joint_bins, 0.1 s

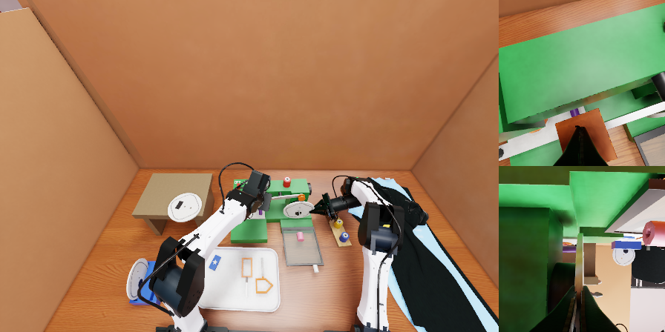R joints -9 143 115 -86 -62 62, 431 -177 107, -3 90 -44, -100 -5 -3, 5. L joints -28 102 83 -32 -7 -8, 430 43 203, 62 -20 -76, -30 -95 0, 0. Camera -41 52 863, 70 5 -71, 3 -100 -3

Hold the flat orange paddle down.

128 129 129 128 128 128 0 128 128 128 128 128 128 0
